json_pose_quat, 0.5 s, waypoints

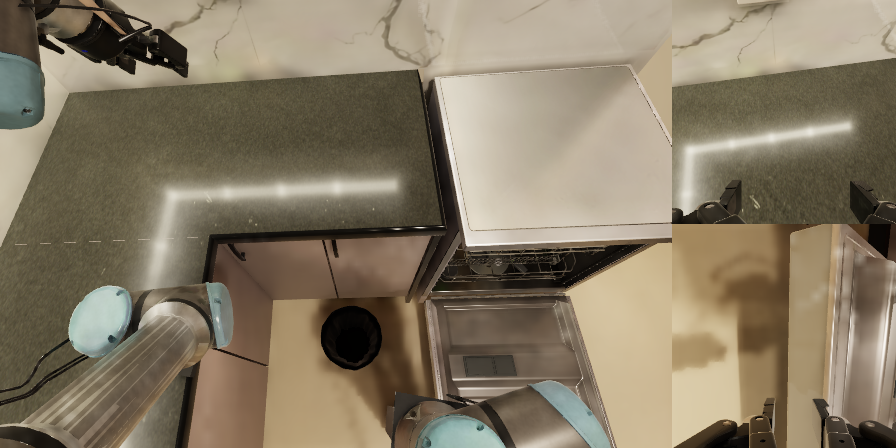R -105 -665 172, 78 10 -62, 59 22 78, 34. L 383 302 1280, 45 10 -89, 19 -98 -1, 88. Camera 33 -155 1662, 40 21 -89, 33 -94 -7
{"right": {"position": [-0.105, -0.665, 0.172], "rotation": [0.313, 0.546, 0.714, 0.307], "gripper": 0.034}, "left": {"position": [0.383, 0.302, 1.280], "rotation": [0.027, -0.967, -0.090, -0.235], "gripper": 0.088}}

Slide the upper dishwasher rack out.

{"right": {"position": [-0.105, -0.670, 0.260], "rotation": [0.310, 0.542, 0.719, 0.305]}}
